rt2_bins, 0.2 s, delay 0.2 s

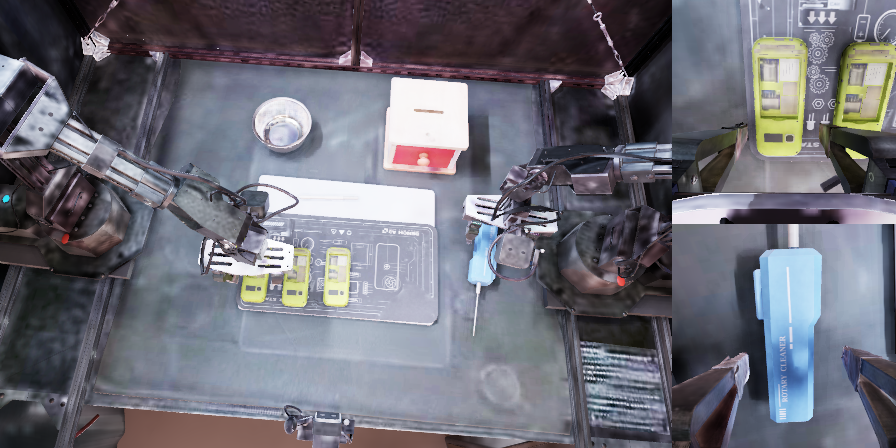R 16 -272 49, -22 5 -97, 13 99 2, 63. L -84 150 38, -1 -1 -100, 2 -100 1, 62. Camera -293 4 865, 37 1 -93, 7 -100 2

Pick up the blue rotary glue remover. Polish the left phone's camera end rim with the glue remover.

0 128 129 122 126 127 127 1 128 128 126 128 128 128 3
